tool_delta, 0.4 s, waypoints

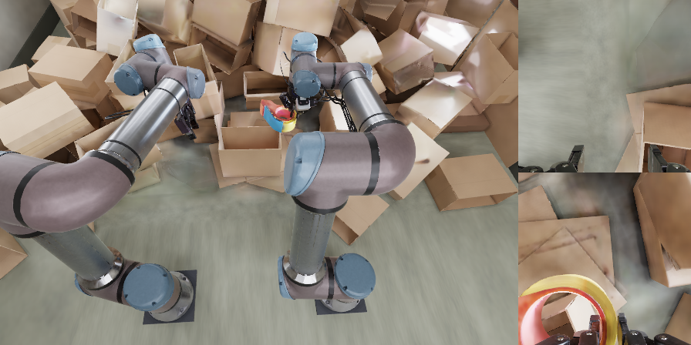R 130 803 750, 0 100 0, 92 0 -40, 18. L -239 747 621, 26 93 -27, -1 28 96, 60. Camera 1119, -1 86 52, 100 1 0

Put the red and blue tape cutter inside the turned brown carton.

R413396518500500451482 L500500500500500500499
